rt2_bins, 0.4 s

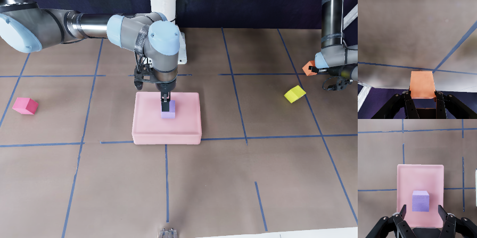R 498 -1 203, 0 -1 -100, -100 4 0, 88. L 218 856 69, -73 -12 -67, 16 -99 0, 54. Camera 857 1 807, -41 7 -91, 6 100 5

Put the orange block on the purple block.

0 128 129 131 128 128 128 0 128 128 129 128 128 128 216
